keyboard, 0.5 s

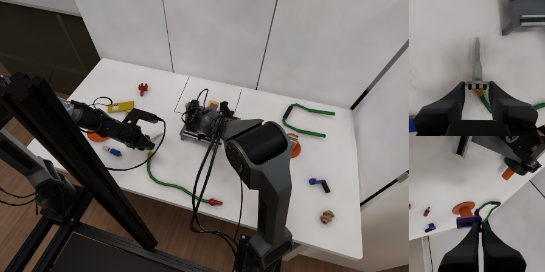R 116 663 490, 61 69 38, -14 -38 92, 6. L -206 741 484, 37 89 25, 84 -21 -50, 35. Camera 799, 0 82 57, 100 0 0

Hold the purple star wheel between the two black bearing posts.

R> a19 r7 w14 k4 e2 j12 x6 L> d59 r23 s33 e1 j5 x35
